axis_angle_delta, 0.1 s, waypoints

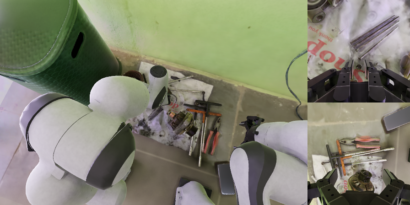R 335 -228 335, 3 0 -100, -100 0 -3, 85. L 424 118 31, -15 -9 -98, -50 87 -1, 22. Camera 231 80 921, 20 7 -98, 34 -94 0

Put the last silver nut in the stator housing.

left position: 0.1 -0.2 -0.4; rotation: 0.51 -0.32 -0.80 0.4
